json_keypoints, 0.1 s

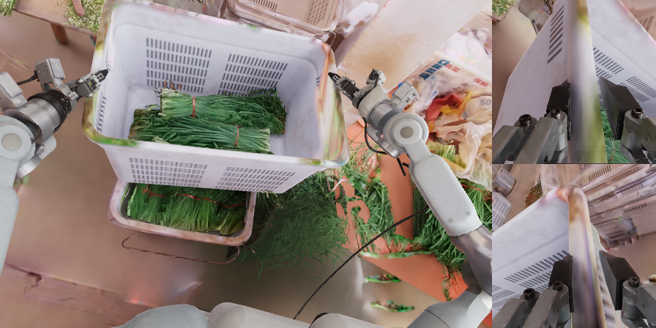R 751 -5 713, 73 48 -48, 17 -81 -55, 25. L 485 563 738, 90 -10 -43, 22 -75 63, 25. Camera 82 265 1411, 41 -12 -91, 24 -94 23
{"right": {"points": [663.2, -63.4, 770.5, 747.0, 12.9, 725.2, 754.8, -23.5, 700.4]}, "left": {"points": [377.3, 575.0, 789.7, 489.7, 546.6, 751.6, 479.7, 580.0, 723.5]}}

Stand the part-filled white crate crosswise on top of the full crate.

{"right": {"points": [652.2, -45.2, 780.0, 739.3, 24.0, 733.9, 743.4, 8.2, 722.2]}, "left": {"points": [372.9, 586.7, 783.9, 484.4, 566.7, 743.0, 480.5, 581.5, 730.1]}}
